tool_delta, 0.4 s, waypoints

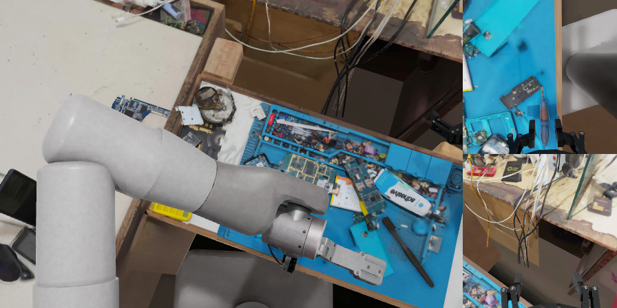R 420 827 287, -18 58 80, 97 -1 23, 70. L 125 930 45, 15 99 -6, -34 0 -94, 27. Camera 985, 0 97 25, 100 0 0

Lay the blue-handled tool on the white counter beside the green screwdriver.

L494500540500504499501
